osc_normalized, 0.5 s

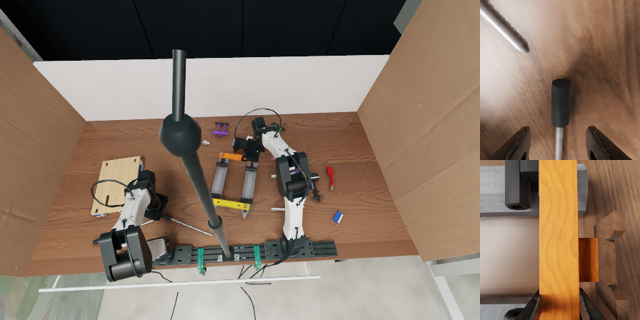R 412 -86 97, 10 47 -88, 98 -22 -1, 24. L 170 284 67, 1 2 -100, 93 -38 0, 40. Camera -149 -35 1010, 51 -3 -86, -5 -100 0

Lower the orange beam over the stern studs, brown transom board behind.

[-0.006, 0.001, -0.076, 0.004, -0.011, -0.007, 1.00, 0.000, 0.000, 0.000, 0.000, 0.000, 0.000, 0.16]
